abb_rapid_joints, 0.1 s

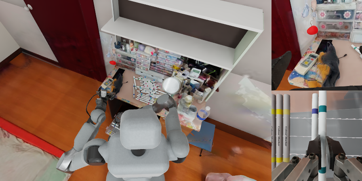R joints 13 86 -97 86 106 -23 27, 366 150 -197, 17 29 -94, 87 -49 0, 12. L joints 64 -48 -21 -131 -51 32 -29, 545 220 212, 96 -12 -23, -12 -99 0, 100. Camera -182 31 1235, 56 -3 -83, -3 -100 2
T_ROB_R: MoveAbsJ [12.6,85.7,-97.3,85.7,106.4,-22.8,27.2], vmax, fine, tool0;
T_ROB_R: g_MoveTo 11.6;
T_ROB_L: MoveAbsJ [64.0,-48.4,-21.1,-131.5,-50.9,32.3,-29.2], vmax, fine, tool0;
T_ROB_L: g_MoveTo 100.4;

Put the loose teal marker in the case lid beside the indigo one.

T_ROB_R: MoveAbsJ [10.7,85.9,-96.9,83.9,105.7,-22.5,27.4], vmax, fine, tool0;
T_ROB_R: g_MoveTo 0.0;
